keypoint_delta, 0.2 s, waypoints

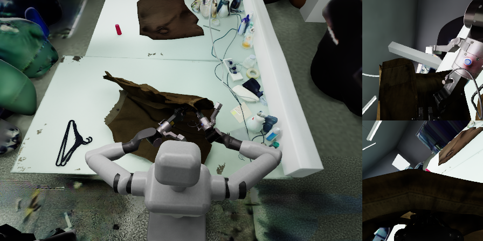R 88 984 679, -45 1 89, 57 77 29, 0. L 45 933 602, 71 -15 69, 35 92 -16, 12. Camera 1288, 2 87 49, 100 -2 0

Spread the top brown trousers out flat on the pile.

R506498520499497500499497501 L492506491498480497505502492
